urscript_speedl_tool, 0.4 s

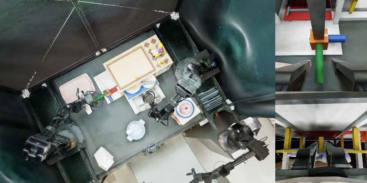R 48 1386 182, -41 47 78, -88 0 -47, 12. L -264 1379 144, 61 71 36, 49 1 -87, 35. Camera 1459, 0 99 14, 100 0 0

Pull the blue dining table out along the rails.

speedl(in_tool([0.051, -0.002, -0.095, 0.00, 0.00, 0.00]), a=5) # right
rq_move(237) # right
speedl(in_tool([0.000, 0.000, 0.000, 0.00, 0.00, 0.00]), a=5) # left
rq_move(109) # left
